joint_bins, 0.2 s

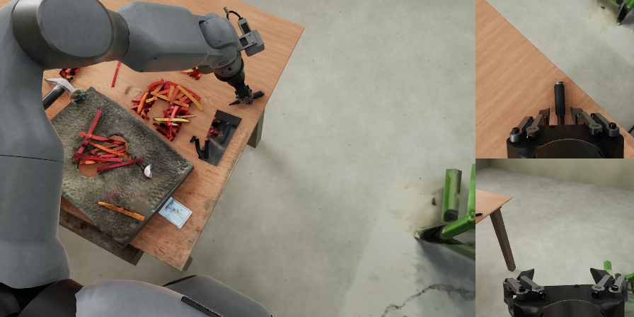R joints -131 49 110 123 51 -35 -54, 304 -446 245, 75 30 -58, 39 -92 3, 90. L joints 133 68 -57 -72 -113 30 15, 616 173 13, 20 -19 -96, -67 -74 0, 33. Camera 129 -37 962, 31 16 -94, 44 -90 0

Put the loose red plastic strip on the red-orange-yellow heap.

128 128 128 128 128 128 128 255 127 128 128 128 128 128 128 97
